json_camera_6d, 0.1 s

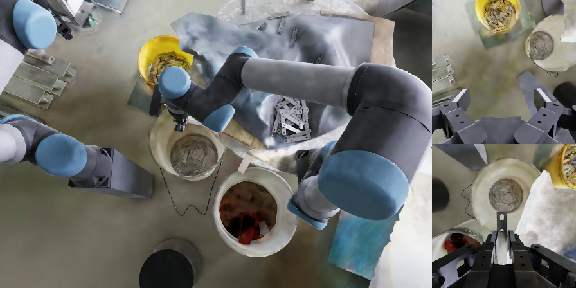R -107 -84 970, -2 22 98, 14 -97 22, 13. L -433 -321 796, -1 19 98, 75 66 -12, 85. Camera 1033, 1 -23 -97
{"right": {"position": [-0.107, -0.084, 0.970], "rotation": [-0.990, -0.140, 0.007, 0.138, -0.966, 0.221], "gripper": 0.013}, "left": {"position": [-0.433, -0.321, 0.796], "rotation": [0.665, -0.732, 0.145, 0.746, 0.655, -0.116], "gripper": 0.085}}

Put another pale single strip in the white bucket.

{"right": {"position": [-0.132, -0.039, 0.957], "rotation": [-0.997, -0.078, 0.005, 0.077, -0.969, 0.233], "gripper": 0.000}, "left": {"position": [-0.433, -0.321, 0.796], "rotation": [0.665, -0.732, 0.145, 0.746, 0.655, -0.116], "gripper": 0.085}}
